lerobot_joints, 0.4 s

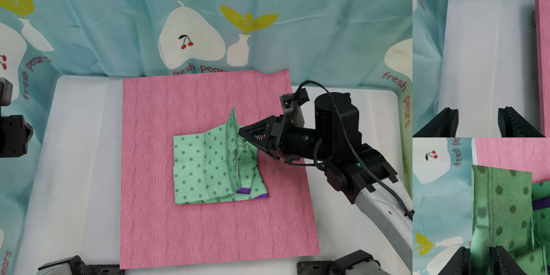R joints 20 71 54 -18 -43 60, 285 -81 236, 32 85 -43, -10 -42 -90, 12. L joints 14 77 97 -83 6 12, 277 359 297, 45 1 -89, 1 -100 -1, 28. Camera 50 0 881, 34 1 -94, -2 -100 -1
{"right_j1.pos": 20.4, "right_j2.pos": 71.2, "right_j3.pos": 53.9, "right_j4.pos": -18.3, "right_j5.pos": -42.8, "right_j6.pos": 60.1, "right_grip.pos": 15, "left_j1.pos": 13.6, "left_j2.pos": 77.0, "left_j3.pos": 96.7, "left_j4.pos": -82.8, "left_j5.pos": 5.8, "left_j6.pos": 11.6, "left_grip.pos": 35}

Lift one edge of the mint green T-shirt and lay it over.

{"right_j1.pos": 6.0, "right_j2.pos": 77.0, "right_j3.pos": 33.3, "right_j4.pos": 9.0, "right_j5.pos": -63.5, "right_j6.pos": 53.6, "right_grip.pos": 0, "left_j1.pos": 13.6, "left_j2.pos": 77.0, "left_j3.pos": 96.7, "left_j4.pos": -82.8, "left_j5.pos": 5.8, "left_j6.pos": 11.6, "left_grip.pos": 35}
